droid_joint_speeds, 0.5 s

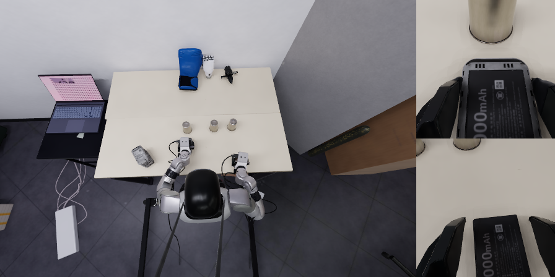R joints 13 -31 -8 -54 67 56 -49, 233 -209 73, 80 -14 -58, -17 -99 0, 60. L joints -26 24 -25 -9 -55 41 45, 353 103 25, 81 -3 -58, -4 -100 0, 63. Camera 0 -15 1006, 35 -2 -94, -6 -100 0

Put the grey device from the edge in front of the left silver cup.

[0.00, 0.00, 0.00, 0.00, 0.00, 0.00, 0.00, 0.27, -0.05, -0.05, -0.05, 0.22, 0.09, -0.15, -0.12, 0.37]
